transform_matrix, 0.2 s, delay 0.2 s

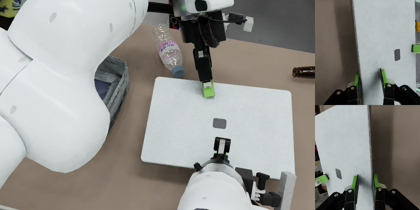R 377 18 81, 67 -5 -74, -75 -5 -66, 31. L 550 70 87, -54 -35 -76, -80 -8 60, 40. Camera 27 58 747, 56 14 -81, 24 -97 0
right matrix: 0.003 -0.746 0.666 0.377 -0.997 -0.053 -0.055 0.018 0.076 -0.664 -0.744 0.081; gripper: 0.031
left matrix: 0.268 -0.798 -0.540 0.550 -0.933 -0.075 -0.352 0.070 0.240 0.598 -0.765 0.087; gripper: 0.040

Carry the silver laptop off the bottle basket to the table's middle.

right matrix: -0.041 -0.728 0.684 0.385 -0.997 -0.015 -0.076 0.005 0.065 -0.685 -0.726 0.075; gripper: 0.000
left matrix: 0.215 -0.790 -0.573 0.541 -0.946 -0.023 -0.323 0.041 0.242 0.612 -0.753 0.071; gripper: 0.000
